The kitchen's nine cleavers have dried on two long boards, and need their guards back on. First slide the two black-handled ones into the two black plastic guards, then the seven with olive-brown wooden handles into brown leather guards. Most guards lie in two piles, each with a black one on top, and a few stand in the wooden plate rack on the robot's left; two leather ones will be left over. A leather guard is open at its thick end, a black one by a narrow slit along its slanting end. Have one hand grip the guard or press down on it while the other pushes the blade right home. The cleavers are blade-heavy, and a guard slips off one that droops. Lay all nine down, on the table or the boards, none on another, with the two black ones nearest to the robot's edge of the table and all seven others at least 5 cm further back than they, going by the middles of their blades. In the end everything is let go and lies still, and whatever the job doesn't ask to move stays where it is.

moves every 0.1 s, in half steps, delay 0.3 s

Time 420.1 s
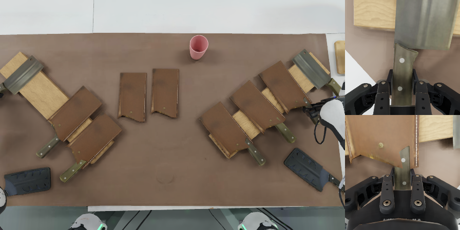C583 R647708283494599510586501550032e608589179 L302710299509599510579499439032e369615201

R490502482
R490502482
R490502484
R490502486
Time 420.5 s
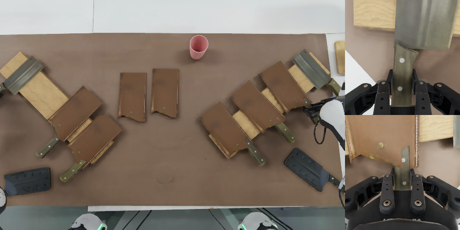C583 R647708282494599510587500550032e608589179 L302710299509599510579499438032e369615201

R492500486500500498532
R492502488500500500532
R496502492500500500532
R500500498500500500524
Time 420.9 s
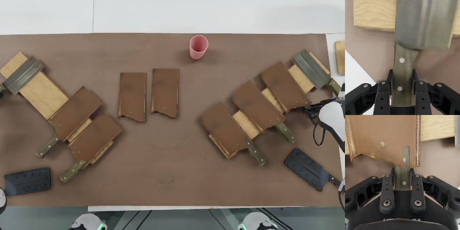C583 R646708282495599511586499550032e608588177 L302710299509599510579499439032e369615201

R504498504500502498511
R506496508
R508496508
R508496508
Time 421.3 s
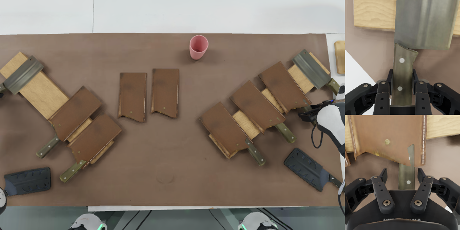C583 R645709279494599510586500551063e608587176 L302710299509599510579499439032e369615201

R508496508
R508496508
R508496508
R508496508
R508496508
R506498508
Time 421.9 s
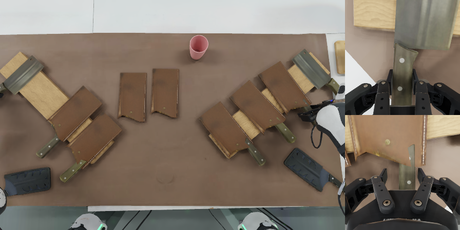C583 R645708279494599509587500550063e608587176 L302710299509599510579499439032e369615201

R504498508
R502500506
R502500504
R500502504
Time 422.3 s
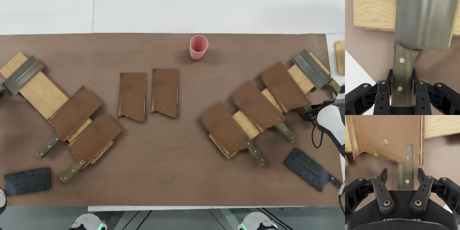C583 R645708280495599510587499550063e608587176 L302710299509599510579500438032e369615201

R500502504
R500502504
R500502504
R500502504
R500502504
R502502504
R502502502
R502502502
R502504502
R502476498 L498486500
R504450496 L498472500
R498424494 L498456500
R490404488 L498442500
R480408488500498504463 L502438502
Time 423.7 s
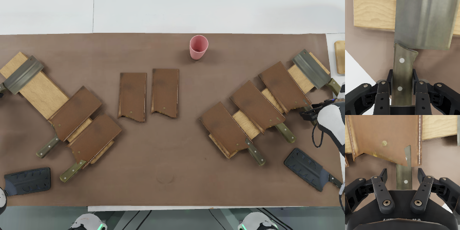C583 R646706281496599511587498550063e608587175 L302710299508599510579500438032e369615200

R472424490500498504463 L504440502
R472446492498498504465 L504446500502498494490
R474464494498500502481 L504458500502498494490
R480474496 L504466500
